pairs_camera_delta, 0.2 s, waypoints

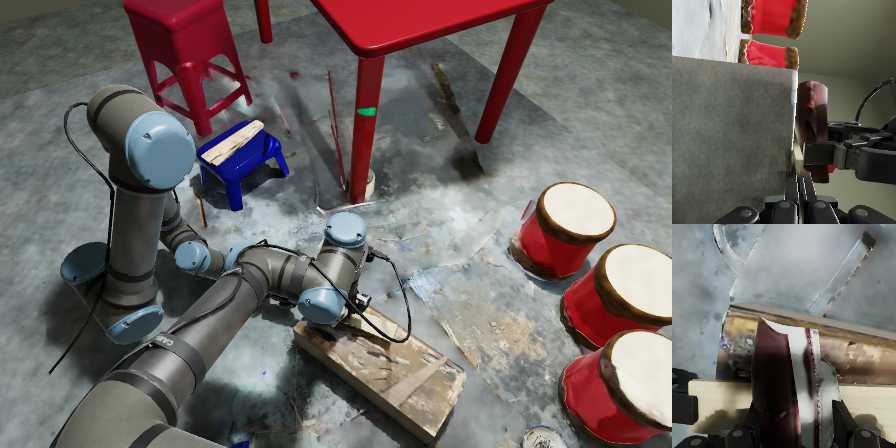R 9 201 981, -1 61 79, 91 34 -25, 51. L -74 190 1021, 89 25 -38, -9 -72 -69, 5. Camera 1034, 0 -59 -81

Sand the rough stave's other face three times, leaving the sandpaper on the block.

R: position x=+13 y=+3 z=-4 grip=-40 | L: position x=+0 y=+0 z=+0 grip=-5
